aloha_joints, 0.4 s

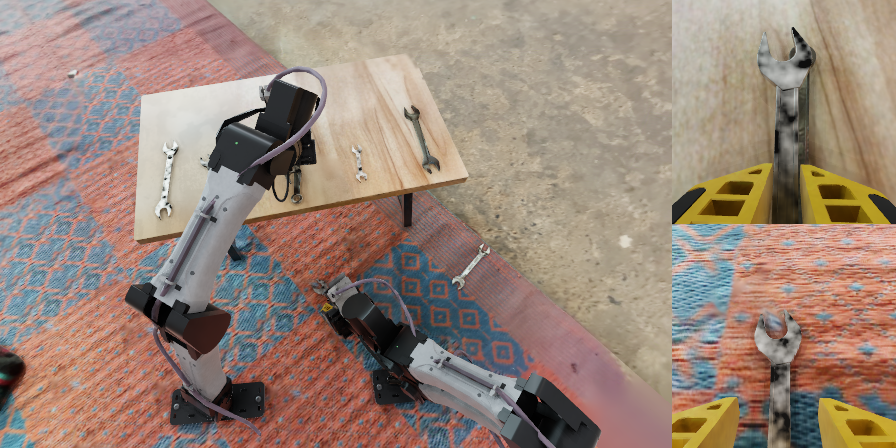R joints 45 49 6 4 8 7, 191 -55 40, 63 46 -63, 57 -82 -2, 39. L joints -33 111 131 -69 -21 -25, 430 8 330, 71 -3 -70, -2 -100 3, 12. Camera -39 -49 876, 46 -2 -89, -9 -100 -2
[-0.579, 1.938, 2.294, -1.213, -0.366, -0.438, 0.13, 0.794, 0.855, 0.101, 0.065, 0.138, 0.129, 0.42]

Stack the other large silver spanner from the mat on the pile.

[-0.598, 1.929, 2.267, -1.212, -0.358, -0.433, 0.00, 0.800, 0.907, 0.104, 0.067, 0.140, 0.132, 0.43]
